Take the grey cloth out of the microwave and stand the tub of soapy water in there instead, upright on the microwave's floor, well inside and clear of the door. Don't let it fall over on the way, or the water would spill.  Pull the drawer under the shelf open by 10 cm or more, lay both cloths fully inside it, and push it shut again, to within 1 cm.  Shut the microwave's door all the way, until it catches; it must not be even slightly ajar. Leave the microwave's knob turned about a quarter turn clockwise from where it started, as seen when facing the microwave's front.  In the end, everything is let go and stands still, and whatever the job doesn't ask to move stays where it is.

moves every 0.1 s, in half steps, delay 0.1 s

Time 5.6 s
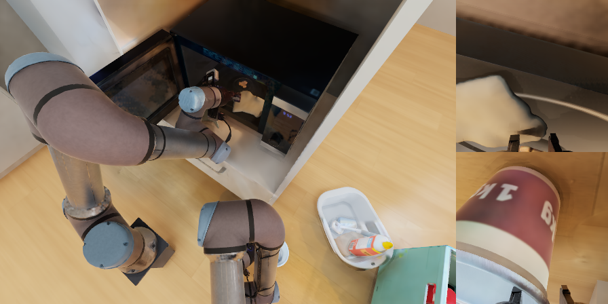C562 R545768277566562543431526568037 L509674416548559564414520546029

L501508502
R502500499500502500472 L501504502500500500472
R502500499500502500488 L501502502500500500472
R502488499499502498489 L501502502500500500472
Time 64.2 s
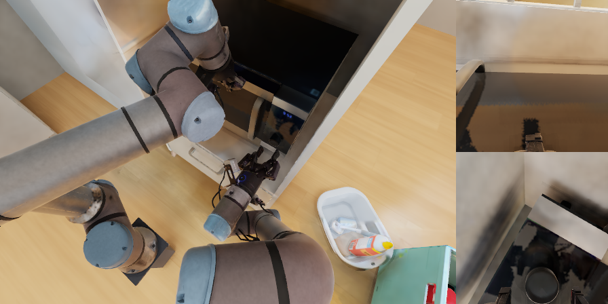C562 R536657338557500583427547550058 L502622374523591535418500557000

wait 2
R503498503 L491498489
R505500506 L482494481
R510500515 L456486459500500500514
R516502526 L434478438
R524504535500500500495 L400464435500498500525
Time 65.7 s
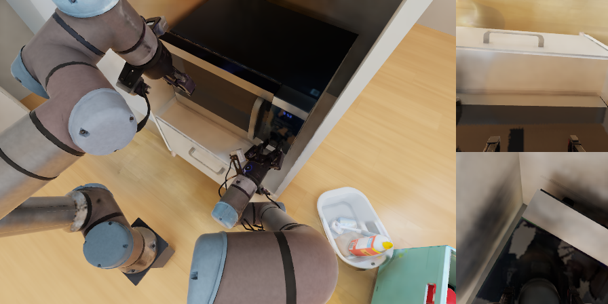C562 R541658347556500583427547550051 L467608360524591535418500557065

R504500505500500500483 L460482492500500500522
R504498502500500500460 L478490495500500500509
R501500502500500500460 L489494499
R500500503500500500460 L494498499
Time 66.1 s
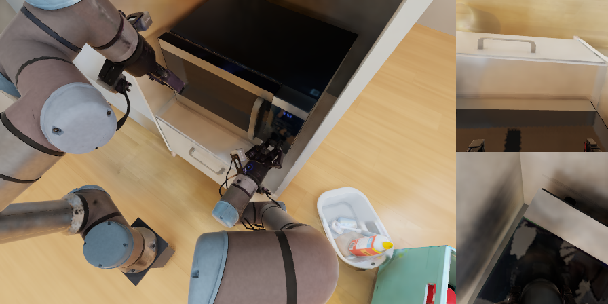C562 R542658347557500582427547550040 L460606359523591535418500557088

R500500503500500500460
R500500503500500500460
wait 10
R500500503502498506490
R500500503505498509490
R500500503515498521490
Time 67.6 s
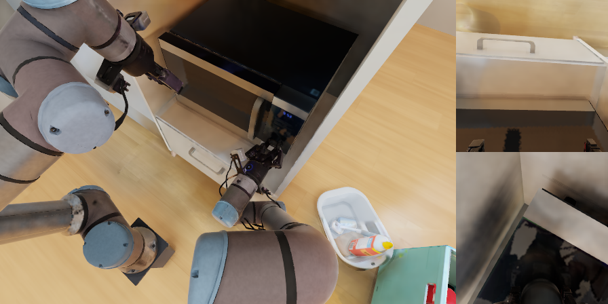C562 R542658347557500582427546551040 L460605359524591535418500557088

R500500503522498533490
R500500503532500549490
R500500503542500561490
R500500503547500570490
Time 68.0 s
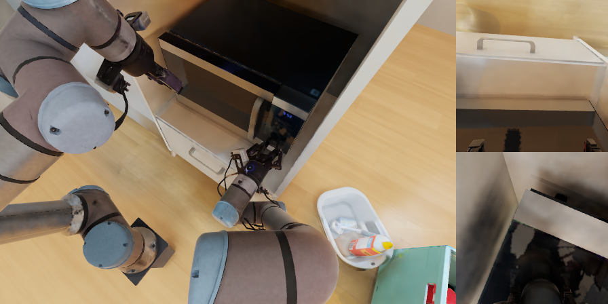C562 R542658347557500582422532554040 L460605359524591535418500557088

R500500503551500575490
R501500502554500578490
R501500502554500578490
R501500502555500579490
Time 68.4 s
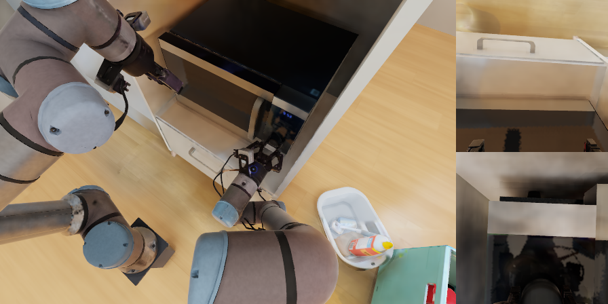C562 R542658347557500582418496557040 L460605359524591535418500557088

R501500502555500579490
R501500502555500579490
R501500502555500579490
R501500502555500579490
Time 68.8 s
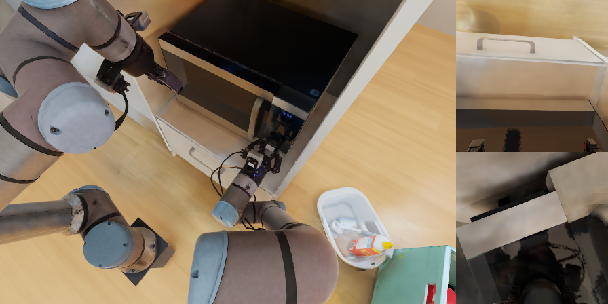C562 R542658348557500582426457551040 L460605359523591535418500557088

R503500500555500579490
R503500500550500573490
R503500500546500568490
R503500500536500553490
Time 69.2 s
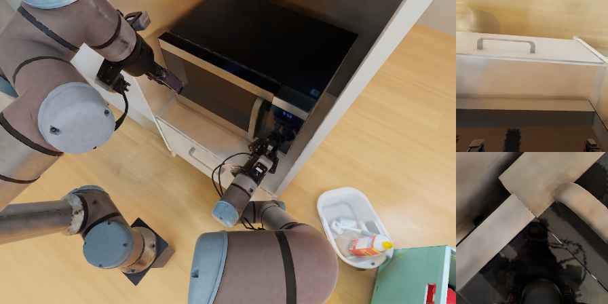C562 R541658348557500582445426538040 L460605359523591535418500557088

R503502500529500541490
R503502500517500527490
R503502500510500515490
R503502500505500509490
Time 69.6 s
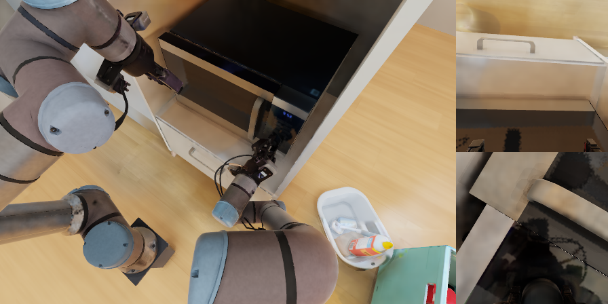C562 R541658348557500582460412527040 L460605359523591535418500557088

hold
hold
hold
hold
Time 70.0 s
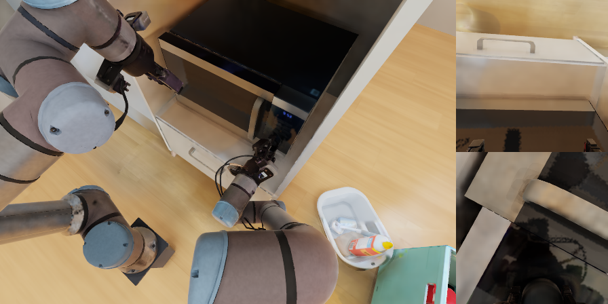C562 R541658348557500582463411526040 L460605359523591535418500557088

hold
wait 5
R503502500500500500518
R503502500500500500518
R503502500500500500518
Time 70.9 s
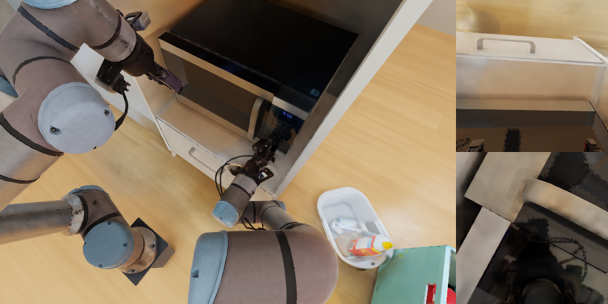C562 R541658348557500582463411526040 L460605359523591535418500557088

R503502500500500500518
R499502493500500500518
R493500485
R477500462
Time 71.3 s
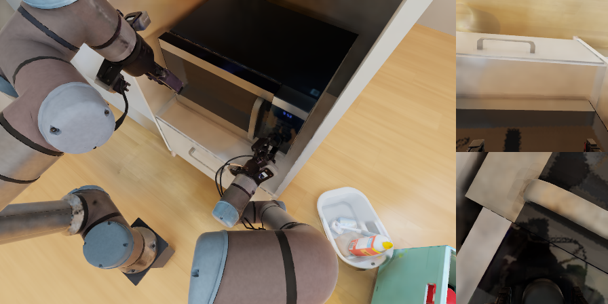C562 R542658348557500582463411526058 L460605359523591535418500557088

R462500441
R444496416500500500512
R432496398500500500512
R428496394500500500526
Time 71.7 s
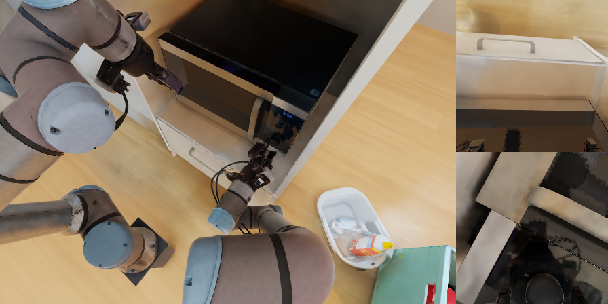C562 R538659342557500582463411526058 L460605359523591535418500557088

R429496395500500500526
R442496413500500500524
R454496432500500500518
R470496454500500500511
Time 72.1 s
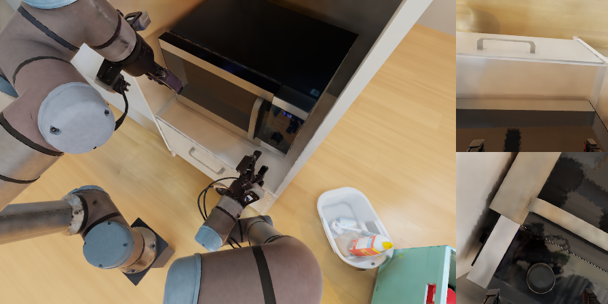C562 R529659330557500582463411526080 L460605359523591535418500557088

R483496473
R490496485
R495496491
R499496496
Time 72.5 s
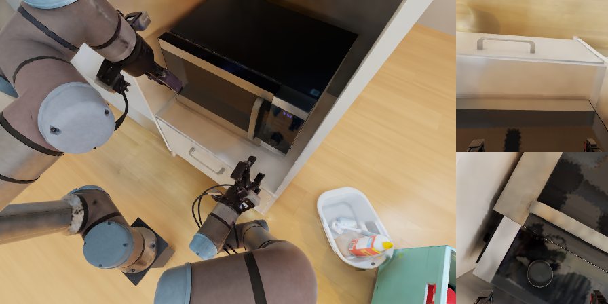C562 R526658325557500582463411526087 L460605359523591535418500557088

hold
hold
hold
hold
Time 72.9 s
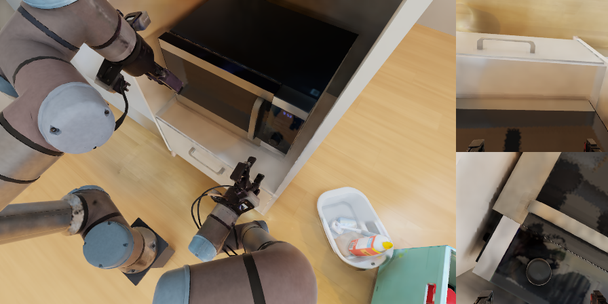C562 R526658325557500582463411526087 L460605359523591535418500557088

hold
hold
hold
hold
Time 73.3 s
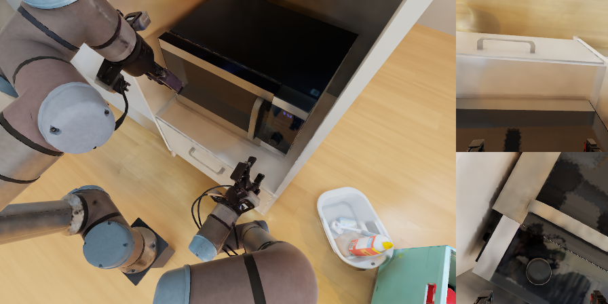C562 R526658325557500582463411526087 L460605359523591535418500557088

hold
hold
hold
hold
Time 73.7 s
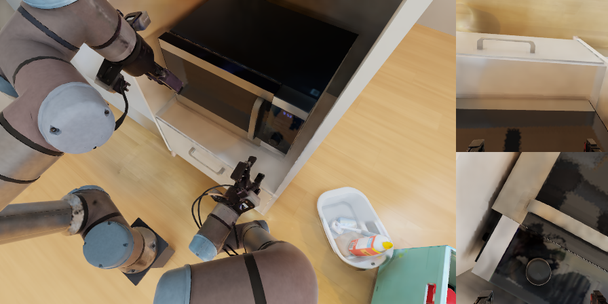C562 R526658325557500582463411526087 L460605359523591535418500557088

hold
hold
hold
hold
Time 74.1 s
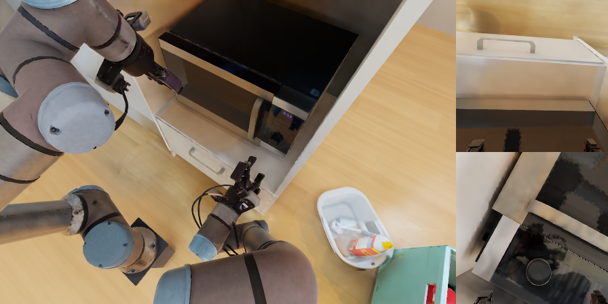C562 R526658325557500582463411526087 L460605359523591535418500557088

done
